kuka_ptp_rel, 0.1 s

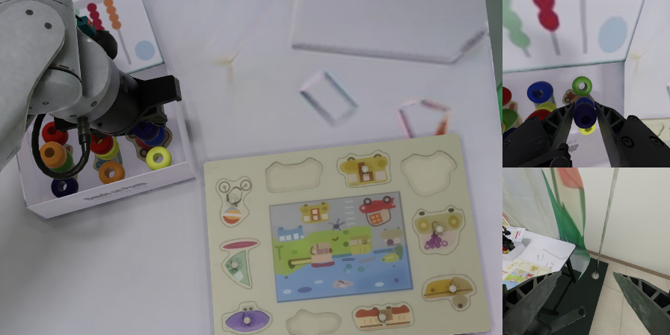R joints 11 34 -11 -120 66 33 31, 354 -396 328, 75 31 -58, 38 -92 0, 78. L joints 42 -42 -22 -77 -136 49 55, 435 240 27, 4 -14 -99, 20 -97 15, 30. Camera 154 6 858, 27 13 -95, 4 -99 -12

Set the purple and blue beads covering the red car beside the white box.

L: PTP_REL {A1 -0.61, A2 0.79, A3 -0.14, A4 -1.35, A5 -2.25, A6 -0.01, A7 2.03}
L: GRIP(21.6)
